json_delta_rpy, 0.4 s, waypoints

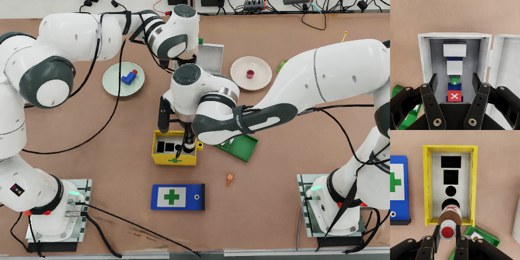R 180 15 189, 0 0 -100, 100 -5 0, 26. L 454 24 144, -1 0 -100, 99 -14 -1, 64. Camera -231 7 1070, 44 -1 -90, -3 -100 0

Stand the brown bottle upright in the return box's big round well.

{"right": {"position": {"x": -0.6, "y": 5.1, "z": -15.0}, "rotation": {"roll": 0.8, "pitch": 1.9, "yaw": 0.6}, "grip": 0.00}, "left": {"position": {"x": 1.0, "y": -0.6, "z": -0.5}, "rotation": {"roll": 0.0, "pitch": -0.1, "yaw": 0.0}}}
